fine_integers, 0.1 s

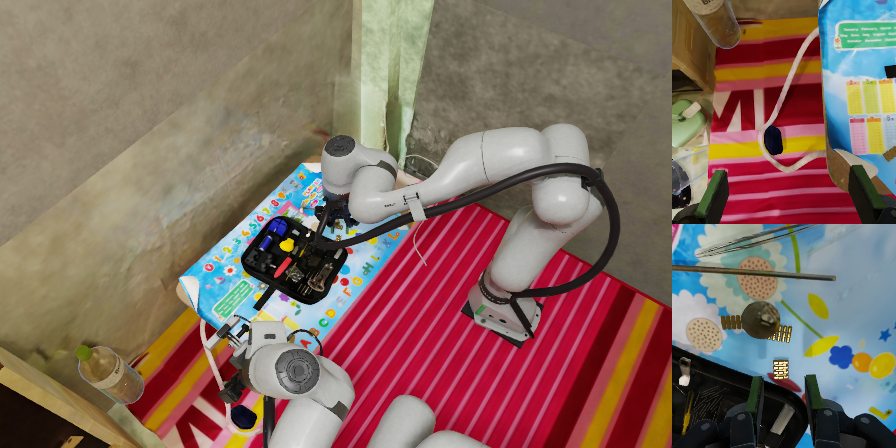R 439 -102 47, 0 0 -100, -83 -56 0, 36. L 352 371 165, 51 3 -86, 0 -100 -3, 91. Camera -11 515 1231, 33 -44 -84, -80 -60 0
43921,-10156,4732,-27719,14739,-6,3630,35180,37112,16524,-30014,84,-8168,9080

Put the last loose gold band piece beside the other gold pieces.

44146,-9968,3209,-27603,14982,7,3644,35180,37113,16527,-30013,84,-8168,9080
